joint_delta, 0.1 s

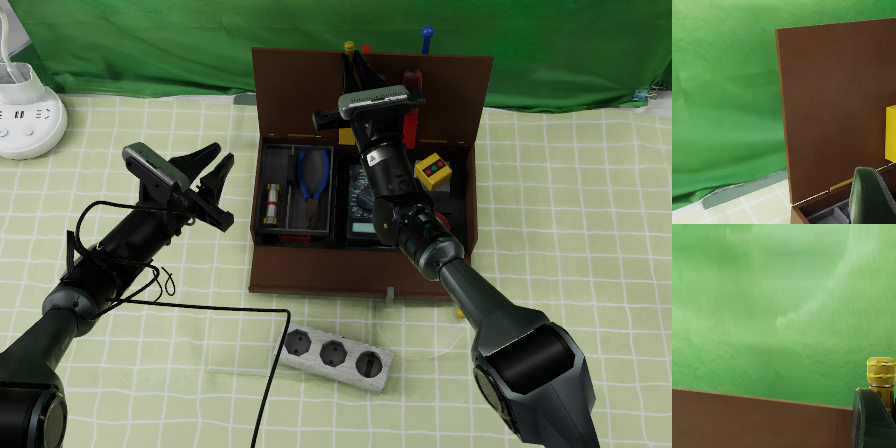R joints 32 137 -109 21 -35 -16, 608 31 242, 93 36 12, 37 -93 -5, 10. L joints -1 101 -52 47 -46 -31, 473 193 205, 84 -52 -14, -52 -85 0, 23. Camera 11 9 1027, 42 3 -91, 7 -100 0

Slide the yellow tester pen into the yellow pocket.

R504503510497481511490 L500500500500500500501
